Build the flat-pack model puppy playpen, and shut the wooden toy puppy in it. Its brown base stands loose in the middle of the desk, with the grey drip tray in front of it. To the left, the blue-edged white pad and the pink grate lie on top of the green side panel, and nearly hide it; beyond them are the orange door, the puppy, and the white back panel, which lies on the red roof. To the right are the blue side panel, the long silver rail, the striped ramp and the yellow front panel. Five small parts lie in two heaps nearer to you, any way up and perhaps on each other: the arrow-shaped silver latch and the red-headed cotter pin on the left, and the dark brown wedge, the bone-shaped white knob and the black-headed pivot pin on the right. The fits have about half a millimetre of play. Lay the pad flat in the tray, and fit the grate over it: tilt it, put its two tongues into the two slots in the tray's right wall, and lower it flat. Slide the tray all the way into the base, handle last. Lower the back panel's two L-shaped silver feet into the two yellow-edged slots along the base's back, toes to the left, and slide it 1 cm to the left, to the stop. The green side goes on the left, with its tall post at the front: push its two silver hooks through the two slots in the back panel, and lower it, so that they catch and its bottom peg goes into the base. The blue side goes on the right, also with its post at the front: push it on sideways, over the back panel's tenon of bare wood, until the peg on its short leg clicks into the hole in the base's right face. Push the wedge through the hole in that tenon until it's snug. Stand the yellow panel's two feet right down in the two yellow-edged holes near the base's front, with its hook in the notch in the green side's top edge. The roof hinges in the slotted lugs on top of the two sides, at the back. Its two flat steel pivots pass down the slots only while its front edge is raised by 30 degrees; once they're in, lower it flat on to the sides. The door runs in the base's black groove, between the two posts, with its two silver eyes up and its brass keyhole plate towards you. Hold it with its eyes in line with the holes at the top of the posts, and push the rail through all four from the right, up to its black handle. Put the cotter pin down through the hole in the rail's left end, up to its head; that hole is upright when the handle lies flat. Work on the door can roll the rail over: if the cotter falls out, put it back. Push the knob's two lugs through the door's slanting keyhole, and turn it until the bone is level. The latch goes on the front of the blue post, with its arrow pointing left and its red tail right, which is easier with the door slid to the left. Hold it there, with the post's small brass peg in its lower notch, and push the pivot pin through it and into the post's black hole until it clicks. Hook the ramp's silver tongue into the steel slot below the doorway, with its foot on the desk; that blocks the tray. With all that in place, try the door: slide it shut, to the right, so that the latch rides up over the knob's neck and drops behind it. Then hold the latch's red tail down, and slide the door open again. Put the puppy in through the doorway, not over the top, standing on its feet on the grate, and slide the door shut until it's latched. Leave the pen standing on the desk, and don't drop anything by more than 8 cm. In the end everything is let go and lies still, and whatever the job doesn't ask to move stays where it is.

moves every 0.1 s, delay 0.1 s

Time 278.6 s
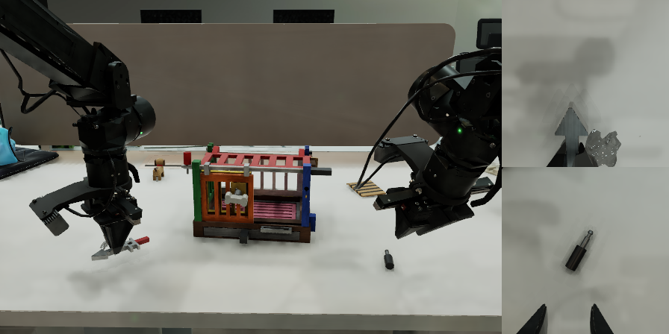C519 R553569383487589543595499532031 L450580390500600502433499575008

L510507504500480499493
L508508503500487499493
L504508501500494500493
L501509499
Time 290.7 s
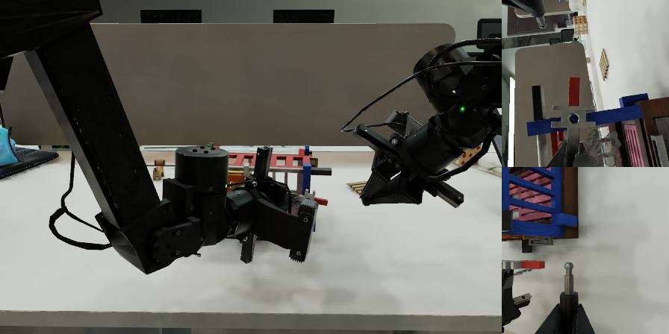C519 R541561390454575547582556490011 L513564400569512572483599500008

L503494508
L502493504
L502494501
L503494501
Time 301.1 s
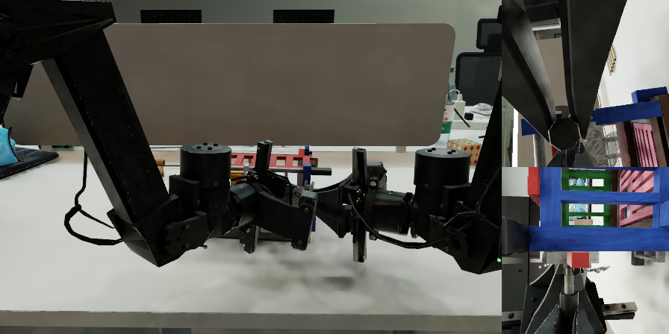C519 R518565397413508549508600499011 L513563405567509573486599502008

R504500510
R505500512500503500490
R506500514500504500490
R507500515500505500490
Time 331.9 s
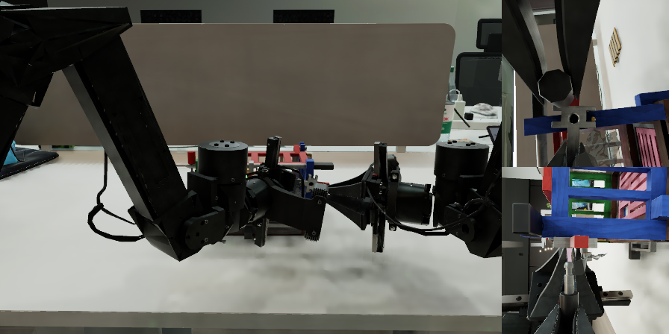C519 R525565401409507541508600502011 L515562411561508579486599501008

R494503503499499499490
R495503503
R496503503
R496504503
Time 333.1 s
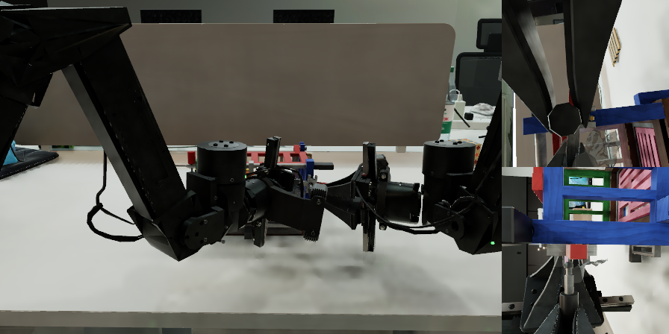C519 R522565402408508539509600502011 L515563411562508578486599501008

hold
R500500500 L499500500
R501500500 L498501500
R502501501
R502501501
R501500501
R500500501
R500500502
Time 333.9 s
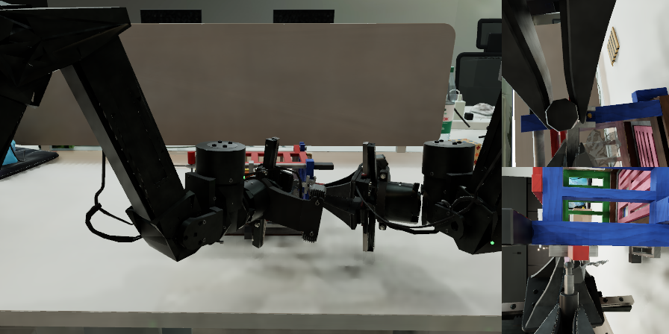C519 R522565402408508540509600502011 L515563411562508578486599500008

R501501502
R500501502
hold
R500501501
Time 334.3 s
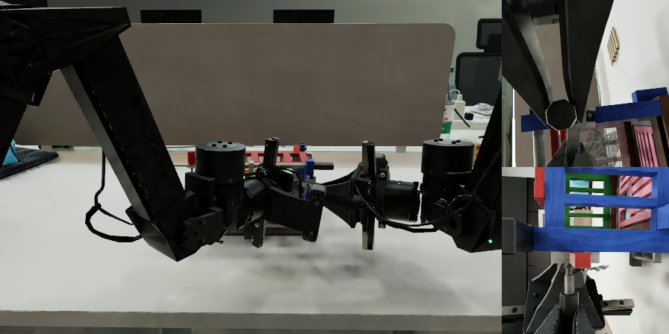C519 R522565403409508540509600502011 L515563411562508578486599500008

R501501502
R501501503
R501501503
R501501504
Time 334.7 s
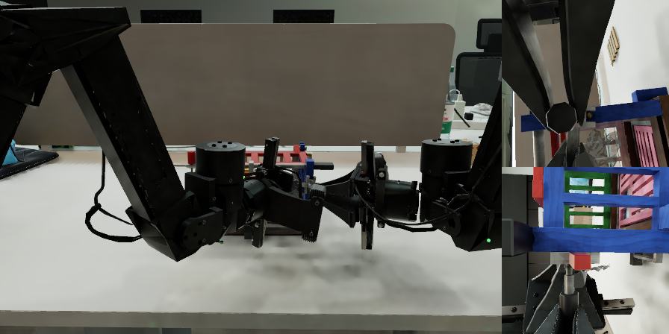C519 R522565403408508538509600502011 L515563411562508578486599500008

R501501504
R501501504
R502501504
R502501504
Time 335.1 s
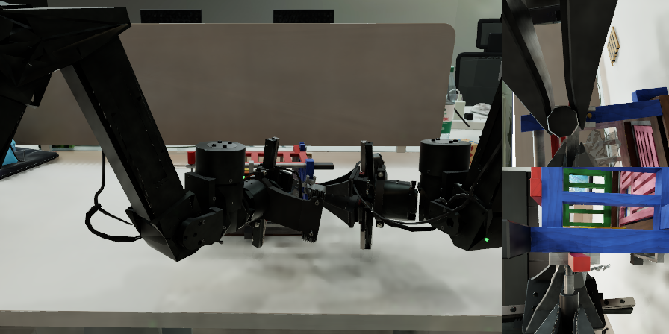C519 R521565403407508537509600502011 L515563411562508578486599500008

R502501503
R502501503
R502500503
R502500503
R502500503
R502500503
R502500503
R502500503
R502500503
R502500503
R502500503
R502500503
R500500500500500500490
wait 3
R501500500
R501501500
R502501500
R503501500
R503501500
R502500500
R500500498
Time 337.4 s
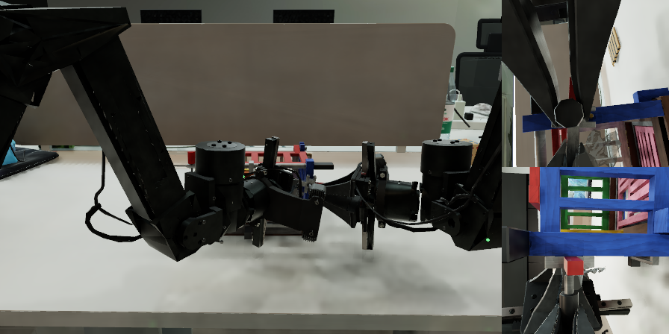C519 R522566404408508538509600502011 L515563411562508578486599501008

hold
hold
hold
hold
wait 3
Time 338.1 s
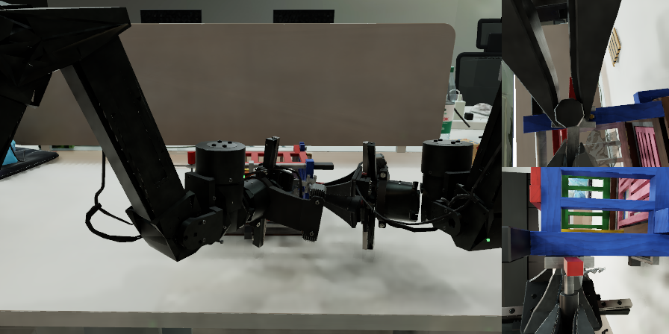C519 R522566403408508537509600502011 L515563411562508578486599501008

hold
R499500499
R499500500
R499499501
R499500502
R499500503
R499500503
R498499501
R498500500
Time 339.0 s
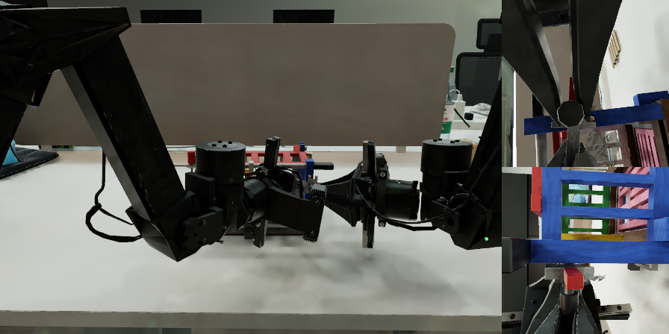C519 R523566405408507538509600502011 L515563411563508578486599501008

R498500501
R498500502
R499499502
R499499502
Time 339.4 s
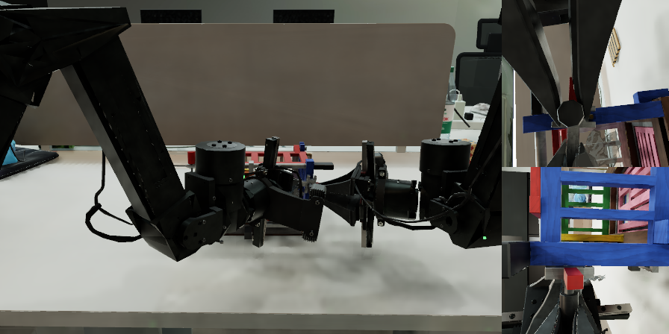C519 R522566405407507537509600502011 L515563411562508578486599501008

hold
hold
hold
hold
R499499502
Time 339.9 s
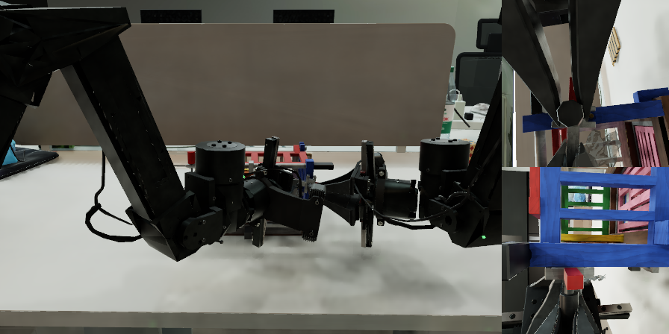C519 R522566405407508537509600502011 L515563411562508578486599501008

R499499502
R498499500
R498499501
R498499501
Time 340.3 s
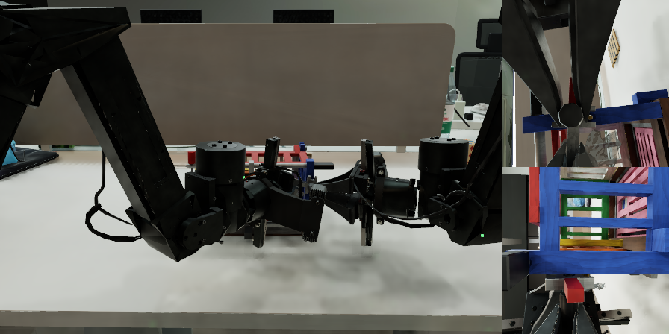C519 R522566406408508538509600501011 L515563411562508578486599501008

R498499501
R499499501
R499499500
R499499500
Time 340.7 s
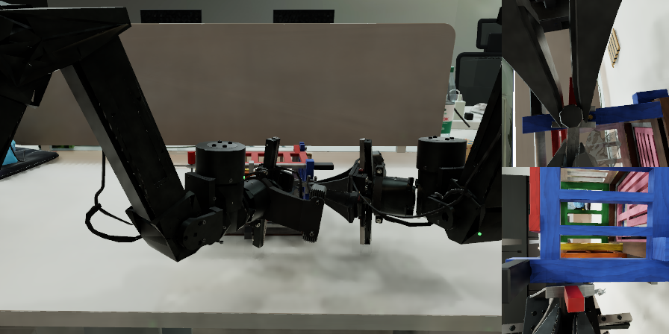C519 R522566408408508538509600501011 L515563411562508578486599501008

R499499501
R499499501
R499499502
R500499502
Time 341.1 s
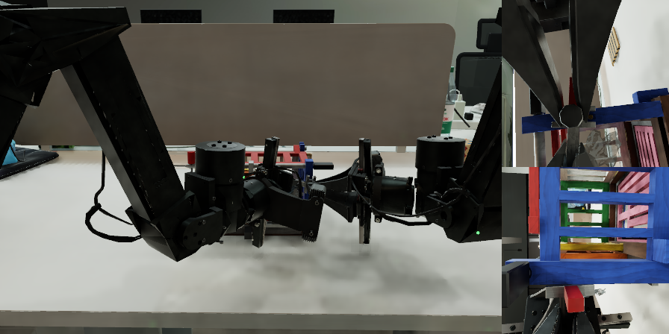C519 R522566408407508537509600501011 L515563411562508578486599501008

R500499503
R500499503
R500499503
R500499503
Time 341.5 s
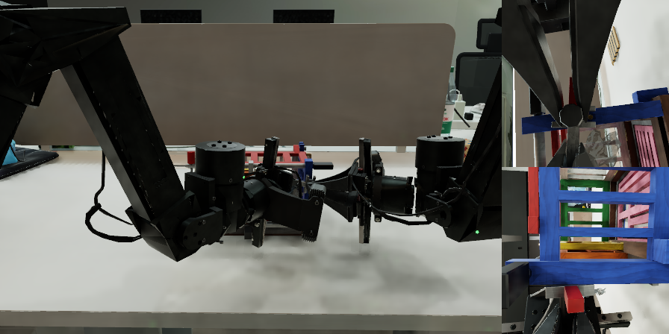C519 R522566408407508536509600501011 L514563411561508578486599501008

R500499503
R500499503
R500499502
R500499502
R500499502
R500499502
R501499502501501500514 L500500500500500500514
R500499502501501500513 L500500500500500500513
R500499501501501500510 L500500500500500500510
R498501495
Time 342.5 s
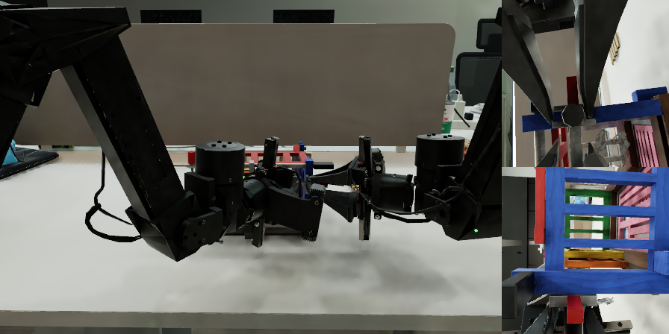C519 R523565410408507539509600502023 L514563411561508579486599501019

R498501495
R498501495
R507501491 L495499492
R517500487 L489499485
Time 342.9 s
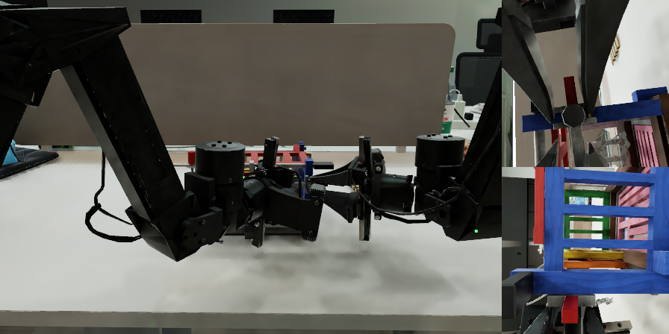C519 R523566410409508540509600502023 L514563411561508579486599500019

R530500493504502495500 L477494480499499499500
R537500500508506489500 L469490478497499499500
R536505512511511479513 L458484483489495497500
R532510521512514472513 L450484488481493496500
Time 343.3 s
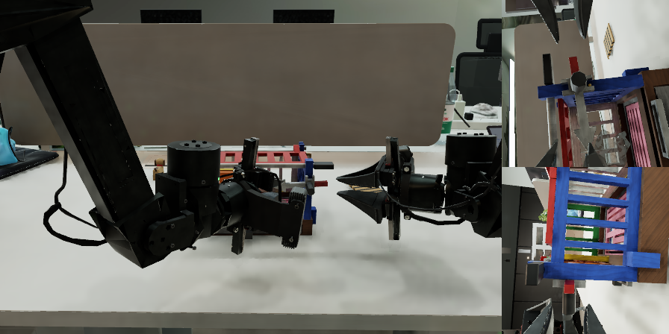C519 R536565411413513548519598508026 L505560403561511579486599497019

R528512527512512466514 L446488490473489494495
R526513529510510463507 L445495488467488493495
R524512530507506460510 L448501487465485491495
R524511531504503459507 L450505486464484490500
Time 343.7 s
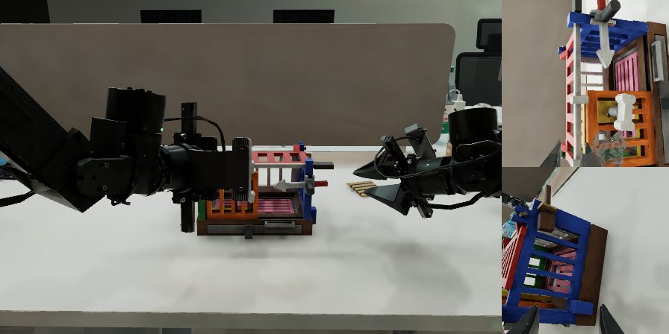C519 R548567422433537565559579516043 L485552398552528581499594467015

R522511534501499459510 L454505487464483488500
R522513536498496460507 L456504488465481487500
R522515540495493461511 L458506487467480485500
R522513543493492462508 L459506486468480484500
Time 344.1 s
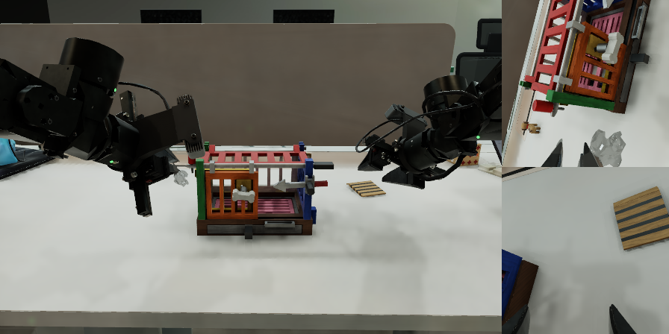C519 R556567436456558569588544519054 L469551394542550576521576438013

R521512546492491467510 L459505487470479483495
R520512547491490472507 L459504487471478482495
R512510526493493484500 L457506486472478482500
R503508503495496494500 L455506485473478481500
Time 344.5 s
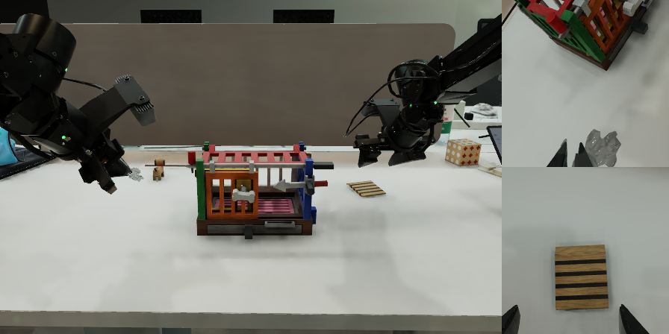C519 R563569459481576562596501527068 L451551389535568565557539428007

R498502495497498500500 L452507484476479482493
R497498498 L451508483478480482493
R497498498 L472507488486489489500
R496499498 L493504493493497494500
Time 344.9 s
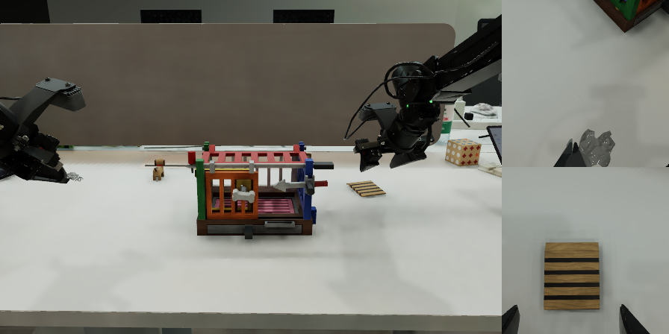C519 R564571459483579559596498529068 L433553383534576555581506442000

R497499499 L503501498498501497500
R498499499 L502500499
hold
hold
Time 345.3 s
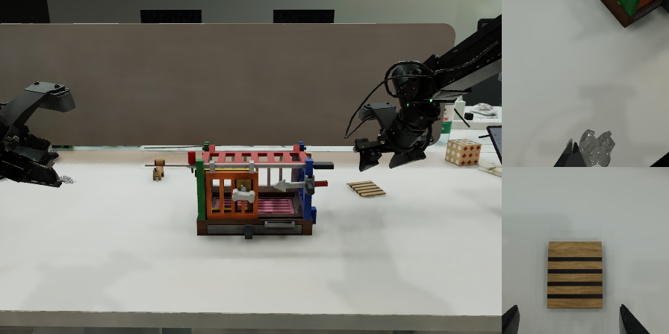C519 R563571459482579559595499530068 L432554382535577553582502442000

hold
hold
hold
hold
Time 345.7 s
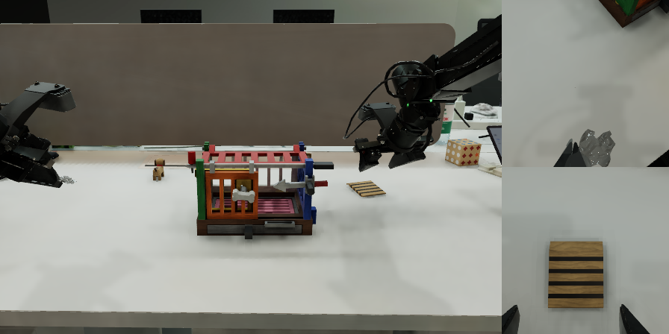C519 R563571459482579558595499530068 L432554382536577553582501442000

R498512507
R497521512
R497522512
R497518510
R497512512
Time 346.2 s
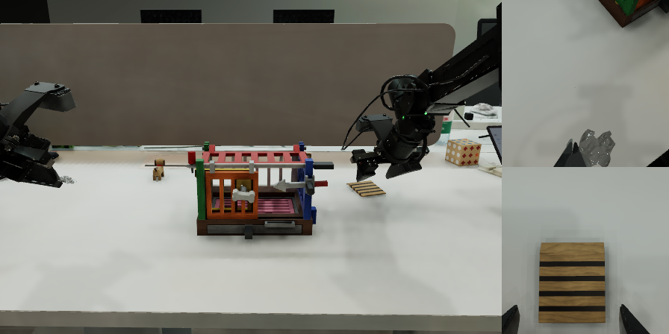C519 R563577461482580557595500530068 L432554382536577553582501442000

R497512511
R498509507
R498506507
R499505508
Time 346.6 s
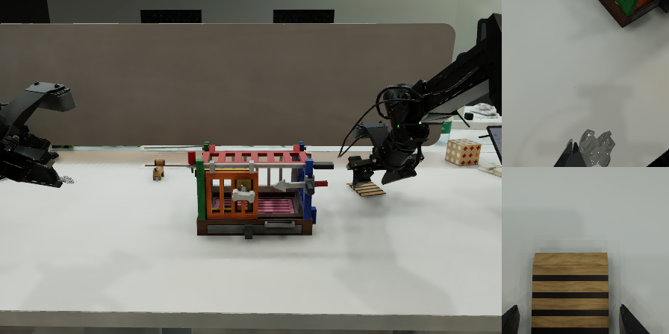C519 R562581464482580558595500530068 L432554382536577553582501442000

R499507507
R499507506
R499505505
R499505505
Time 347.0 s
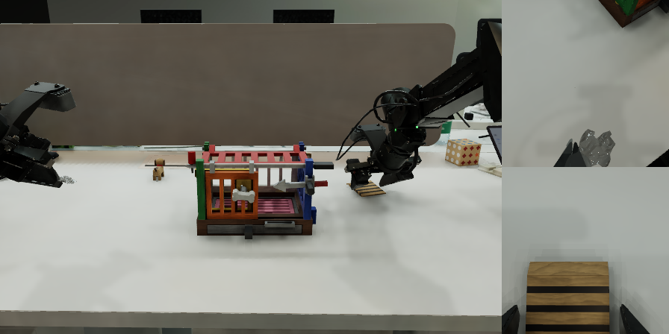C519 R562584466481580558595500530068 L432554382536577553582501442000

R498505506
R499504505
R499503502
R500503501
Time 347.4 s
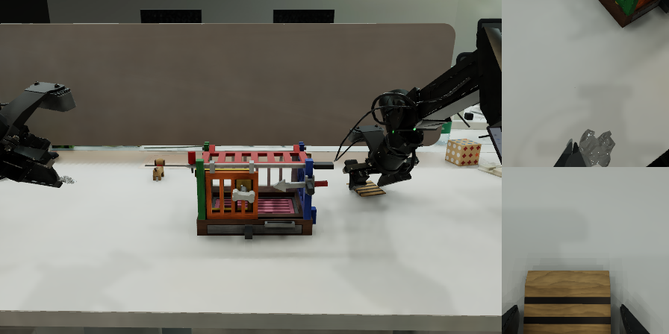C519 R561584467481579558595500530068 L432554382536577553582501442000

R500503501
R500503501501501500460
R500503500500501500460
R500503499500500500460
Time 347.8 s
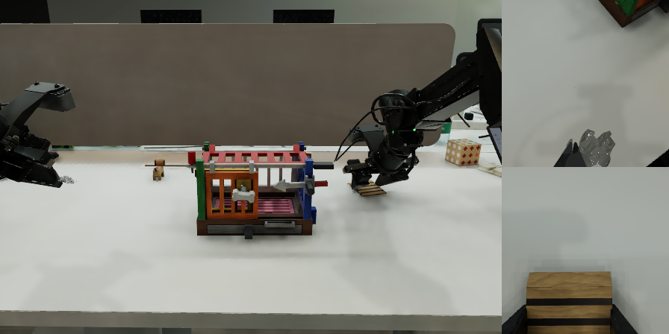C519 R561584468482578559595500530056 L432554382536577553582501442000

R500503499499500500460
R500503499499500500460
R500503499
R500503499
R500503499
R500502499
R500502499
R500502499
R500502499
R500502499
R500502499
R500502499
R500502499
R500502499
hold
R502489494
R503476489
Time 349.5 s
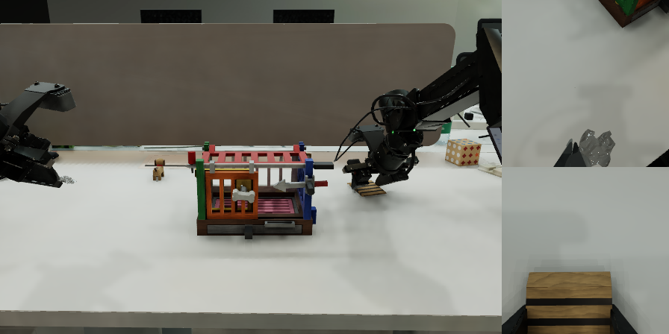C519 R561584468482578559596500530055 L432554382536577553582501442000

R507476476500501499490
R510476470502502499490
R511475472506502498490
R509476485507502499490
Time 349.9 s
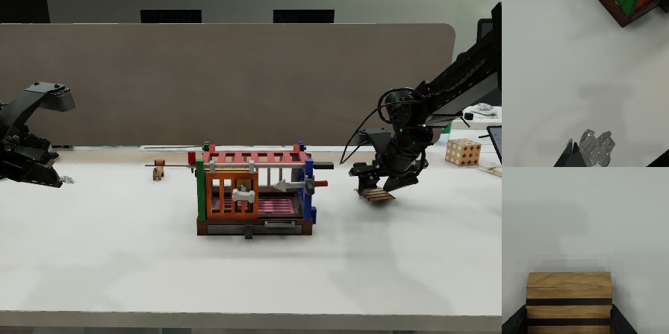C519 R563583455483583554596501529055 L432554382536577553582501442000

R507476486508502499490
R506477479507502499490
R507477473507503499490
R505477485508502499490
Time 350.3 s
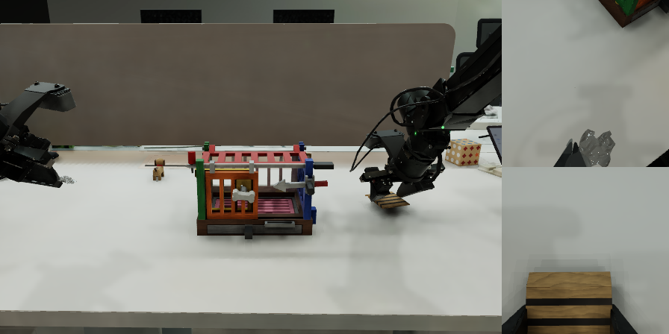C519 R566581444486583555596499527056 L432554382536577553582501442000

R503478485508503499490
R501480478507503499490
R499479472507504498490
R499480485508503499490
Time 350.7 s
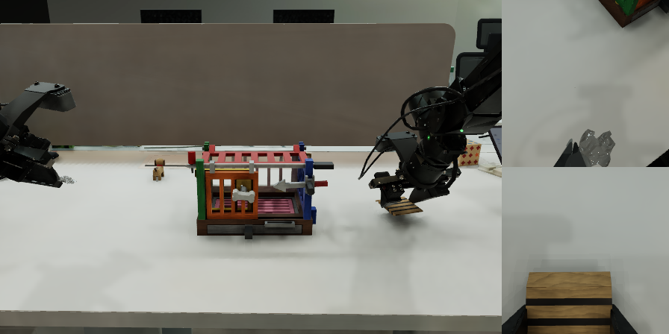C519 R567579432489582556597497524056 L432554382536577553582501442000

R496481485508503499490
R494482479508504499490
R491482473508504499490
R494482485509503500490
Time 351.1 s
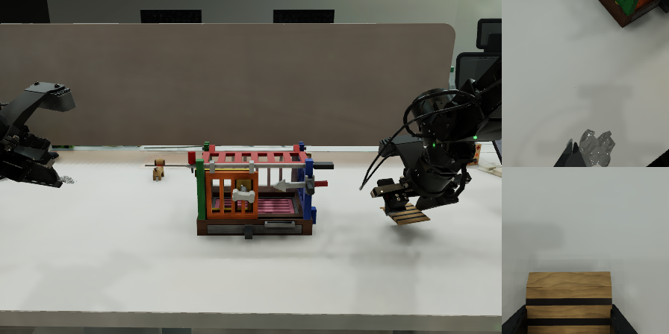C519 R565578420493581559598494521056 L432554382536577553582501442000

R492483486509504500490
R487484482510505500490
R482484476510505500490
R488484487509505501490
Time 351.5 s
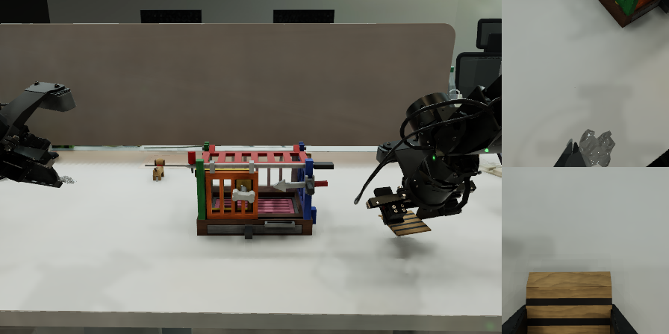C519 R562577411495579562598492518056 L432554382536577553582501442000

R486483490510505502490
R479484487511506502490
R473485482511506502490
R482485491509505502490
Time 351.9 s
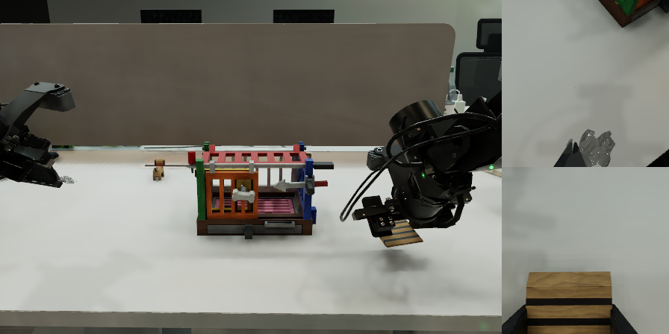C519 R555576401498575566599491514056 L432554382536577553582501442000

R480484496510506503490
R473484495511506504490
R465485492512505504490
R477486497510505504490
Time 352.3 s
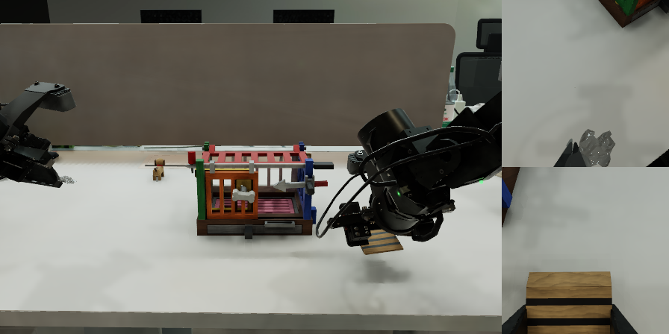C519 R544574394500569572599491509056 L432554382536577553582501442000

R476486503509506504490
R469485506510506505490
R460484505511505506490
R473484506509505506490
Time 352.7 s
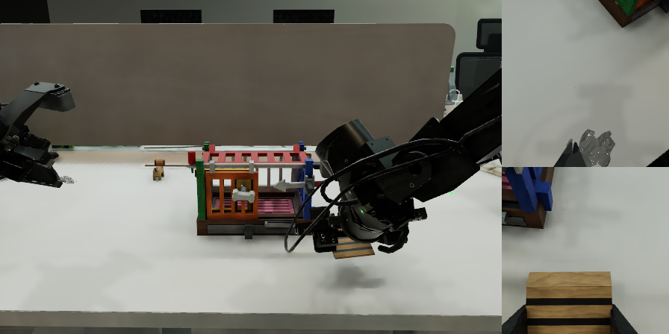C519 R533574391502564576600492505056 L432554382536577553582501442000

R474484511509505505490
R469483516509504505490
R462483516509503505490
R475483513507503505490
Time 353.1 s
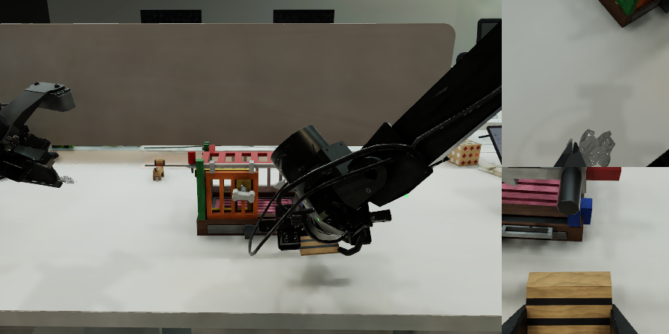C519 R522573393502560580600494502056 L432554382536577553582501442000

R479485516506503505490
R478486521506504504490
R482487517506503504490
R491489516505502503490
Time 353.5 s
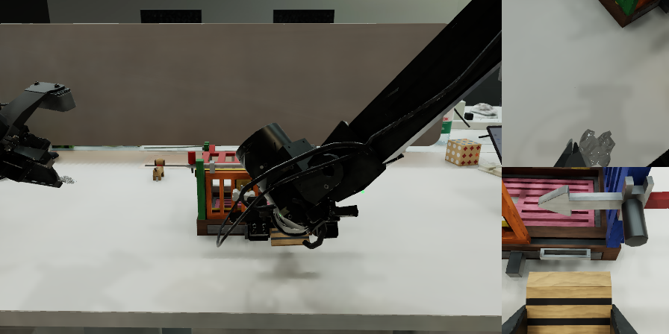C519 R513572397502557582600497500056 L432554382536577553582501442000

R496491519504502503490
R496492523504502503490
R497492522504501503490
R497491516504500503490
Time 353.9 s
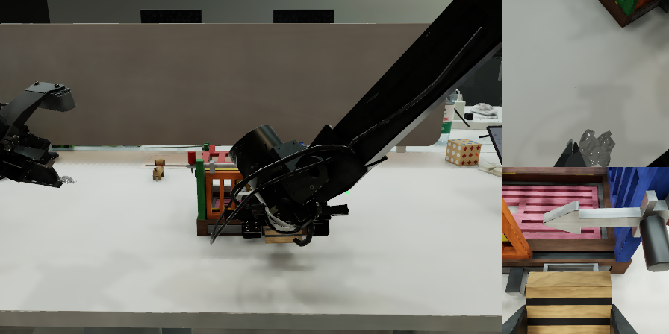C519 R512574402503557582600496498056 L432554382536577553582501442000

R496492512504500504490
R496493510504500504490
R496492509504500503490
R497492507504500503490
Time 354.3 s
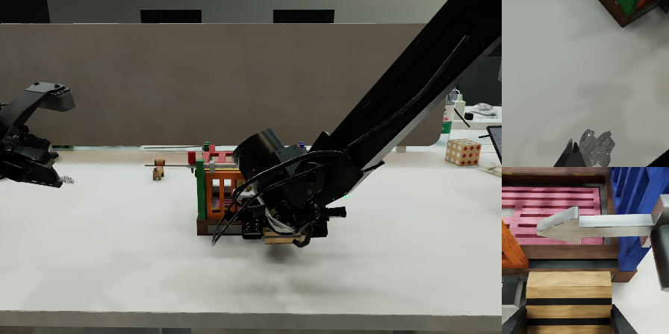C519 R512576405503556583600497499056 L432554382536577553582501442000

R497494506504501503490
R498494506503501503490
R498494506503501503490
R498495506504501503490
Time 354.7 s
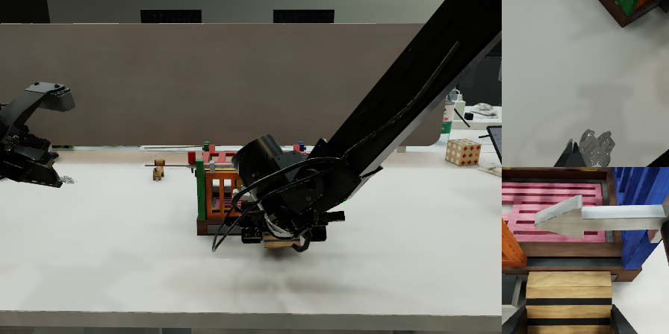C519 R512577405503556583600497499056 L432554382536577553582501442000

R497495505504501503490
R497491505504501503490
R498490505503501502490
R498490504503500502490
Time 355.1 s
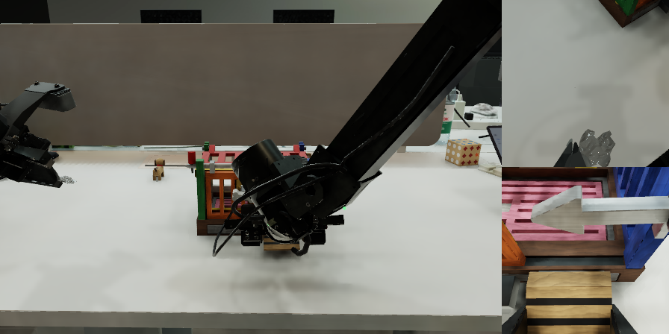C519 R512579405502556583600497499056 L432554382536577553582501442000

R498490504503500502490
R498491504503501503490
R498491504503501502490
R499492504
R500493503
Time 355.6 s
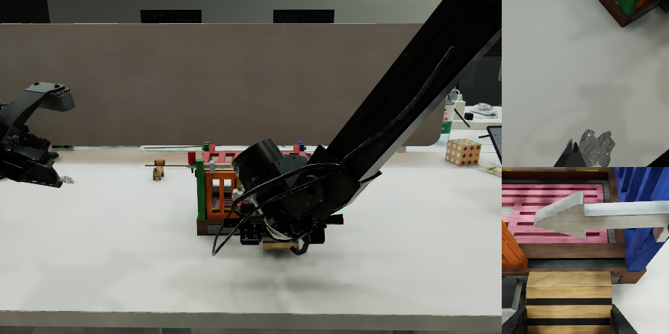C519 R511578406502555584600498499056 L432554382536577553582501442000

R500495502
R500497501
hold
hold
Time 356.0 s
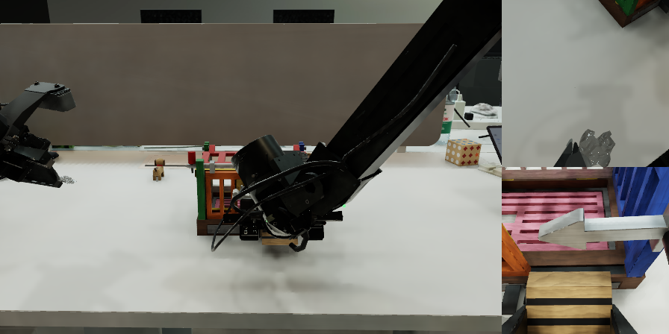C519 R511577406502554584600499498056 L432554382536577553582501442000

hold
R501503500500499501490
R502505500
R502506500499498501490
R500504499
